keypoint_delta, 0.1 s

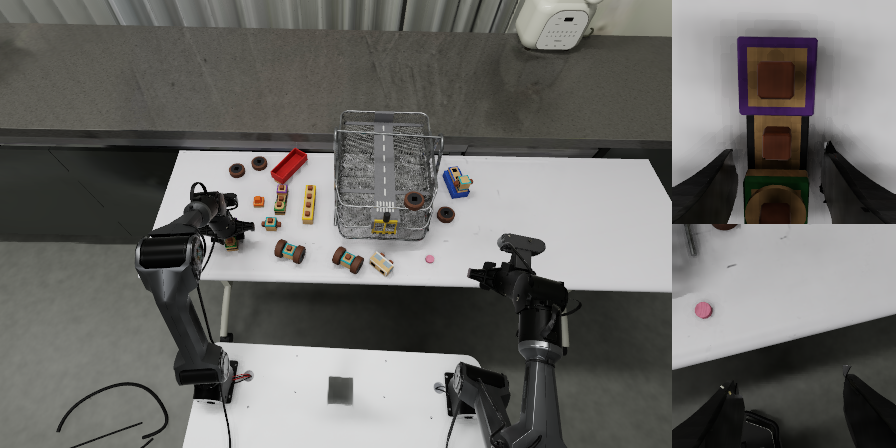R 348 737 320, 12 85 52, 97 0 -24, 55. L -308 918 516, -1 99 10, 99 0 11, 46. Camera 938, -1 85 53, 100 1 0

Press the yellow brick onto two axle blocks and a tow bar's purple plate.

R503501505501498505510495502 L505463497503501502495500501
